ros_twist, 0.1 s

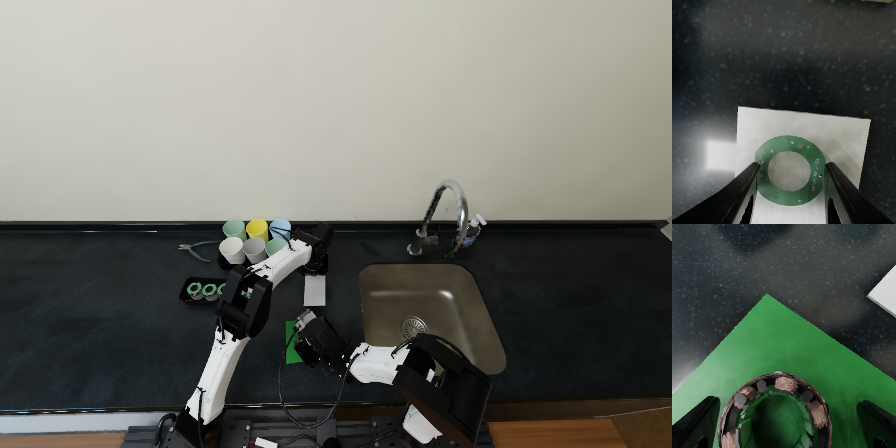R 231 26 27, 49 50 -72, 71 -70 0, 74. L 468 9 17, 27 0 -96, 1 -100 0, 38. Camera -42 -38 849, 66 -3 -75, -2 -100 2

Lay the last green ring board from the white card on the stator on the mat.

right_twist: {linear: {x: -0.039, y: -0.015, z: 0.078}, angular: {x: 0.00, y: -0.09, z: 0.01}}
right_gripper: {position: 0.074}
left_twist: {linear: {x: 0.006, y: -0.001, z: 0.021}, angular: {x: -0.02, y: -0.03, z: 0.00}}
left_gripper: {position: 0.028}
